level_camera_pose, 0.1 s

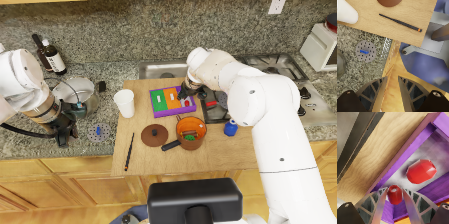R 58 679 690, -15 91 39, -69 18 -70, 26. L -300 513 350, 2 98 18, 33 16 -93, 17. Camera 722, -2 76 65, 100 3 0
R514670423485591539431518430026 L425628337502598518533516407017

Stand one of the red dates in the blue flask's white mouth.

R514671423485591539431518430026
